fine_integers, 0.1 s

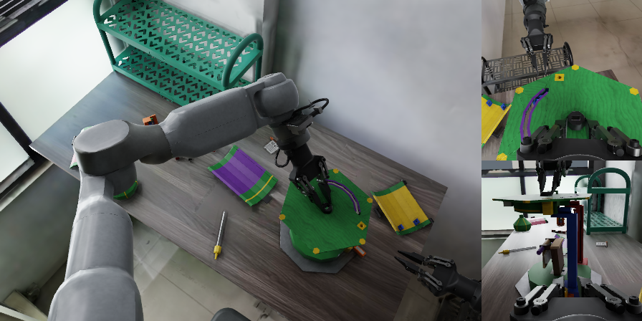R 523 -118 129, 6 97 -24, 100 -7 0, 19. L 493 95 236, -19 -68 -71, -96 27 0, 26. Camera 62 53 1073, 43 28 -86, 54 -84 0
52278,-11802,12915,-14429,-13444,-11232,1916,49317,9539,23588,14746,-19504,6159,2619

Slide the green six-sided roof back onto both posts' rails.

52283,-11821,12902,-14429,-13444,-11232,1972,49916,9394,23582,14723,-19539,6115,0
